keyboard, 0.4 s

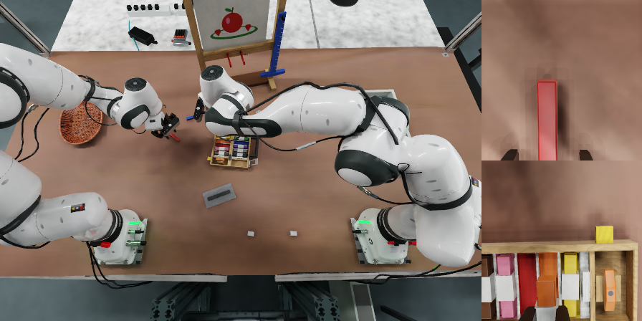R -95 832 459, -1 100 -2, 10 2 99, 16. L -365 913 500, 0 100 0, -63 0 -78, 45. Camera 928, -1 93 36, 100 1 0

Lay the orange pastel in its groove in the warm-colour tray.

R> f1 s1 x16 L> x1
